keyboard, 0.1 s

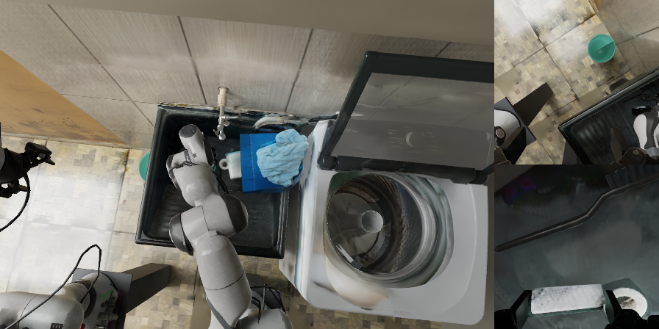R -179 1443 298, 13 97 -22, 54 12 83, 77. L -551 803 148, 1 100 0, 62 -1 79, 88. Camera 1749, 0 98 22, 100 0 0

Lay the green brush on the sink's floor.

R> a1 f1 x34
